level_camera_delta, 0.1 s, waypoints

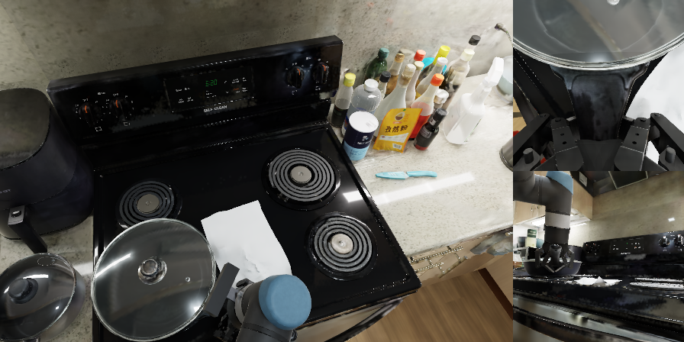R -57 760 180, -36 92 16, 39 -1 92, 1. Camera 847, 1 80 59, 100 -1 0

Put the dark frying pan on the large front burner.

R499503497499500500541
